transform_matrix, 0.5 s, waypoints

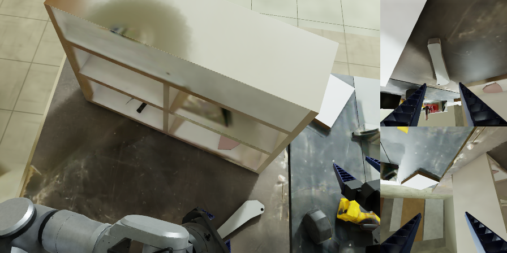R 453 -332 189, 71 25 -66, -33 94 1, 78. L 298 -69 71, 31 -38 -87, 78 62 1, 59. Camera 195 45 829, 42 -2 -91, 11 -99 8
right matrix: -0.625 -0.329 0.708 0.453 -0.213 0.944 0.252 -0.332 -0.751 0.007 -0.660 0.189; gripper: 0.078
left matrix: -0.540 0.782 0.310 0.298 0.683 0.623 -0.382 -0.069 -0.491 0.005 -0.871 0.071; gripper: 0.059

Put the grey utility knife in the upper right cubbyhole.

right matrix: -0.604 -0.334 0.724 0.459 -0.214 0.942 0.257 -0.354 -0.768 0.001 -0.640 0.198
left matrix: -0.542 0.782 0.307 0.297 0.685 0.623 -0.378 -0.071 -0.487 0.006 -0.873 0.069; gripper: 0.060
